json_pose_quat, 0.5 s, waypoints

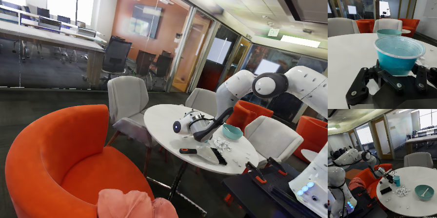R 594 -36 63, 12 -97 -22, -99 -13 1, 76. Camera -75 892 558, 75 -56 -37, -48 -83 30
{"arm": {"position": [0.594, -0.036, 0.063], "rotation": [0.416, 0.588, -0.514, 0.467], "gripper": 0.076}}

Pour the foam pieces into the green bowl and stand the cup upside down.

{"arm": {"position": [0.626, -0.092, 0.131], "rotation": [0.402, 0.600, -0.502, 0.476]}}
